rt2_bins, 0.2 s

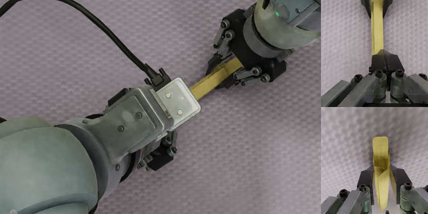R 405 -69 11, -25 34 -91, -81 -58 0, 20. L 358 -14 49, 27 -38 -88, -82 -58 0, 1. Camera 302 3 706, 9 0 -100, 0 -100 0

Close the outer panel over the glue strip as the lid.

0 128 128 128 128 128 128 215 128 128 128 128 128 128 251
